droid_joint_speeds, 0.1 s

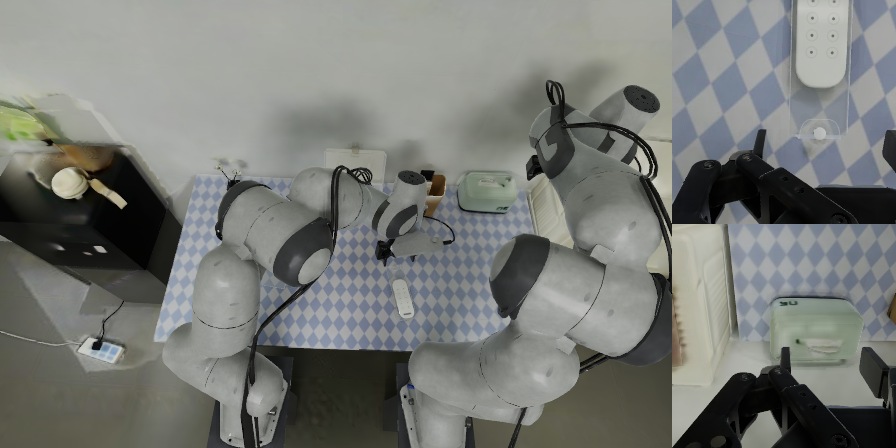R joints -15 0 -14 -116 7 126 -34, 533 -508 319, 19 2 -98, -1 100 2, 57. L joints -23 28 -21 -118 -4 136 -55, 371 -155 60, -26 -4 -96, -24 97 2, 87. Camera -93 23 1136, 48 2 -88, 5 -100 1

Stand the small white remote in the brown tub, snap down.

[0.00, 0.00, 0.00, 0.00, 0.00, 0.00, 0.00, 0.35, 0.04, 0.04, -0.02, 0.00, -0.06, -0.04, 0.04, 0.00]
